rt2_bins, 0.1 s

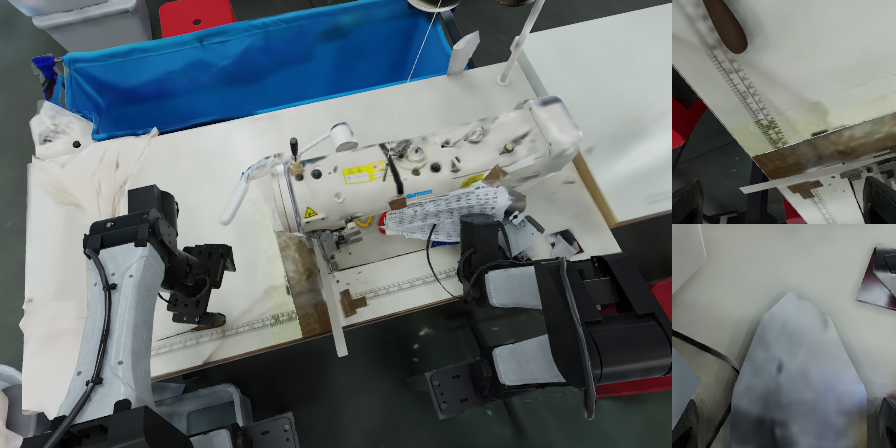R 241 -377 12, 35 -73 -58, -90 -44 1, 88. L 253 185 131, -10 -25 -96, 93 -37 0, 80. Camera 63 38 811, 36 -10 -93, -26 -97 0

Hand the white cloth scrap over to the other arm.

0 128 128 128 127 128 128 131 128 128 128 128 128 128 47
